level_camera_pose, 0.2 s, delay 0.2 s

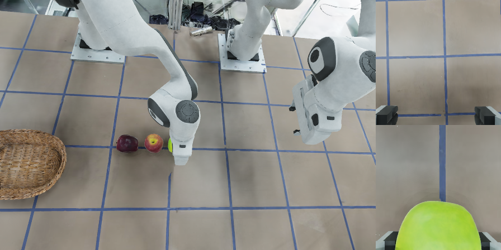R 56 790 261, -1 100 0, 1 0 -100, 67. L 430 580 288, 0 100 1, -2 1 -100, 77. Camera 847, 11 91 40, 99 -12 0
R514697315499600500501500400067 L608645322500600501498501400077

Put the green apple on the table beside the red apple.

R514698316500600500501500400078 L608645322500600501498501400078
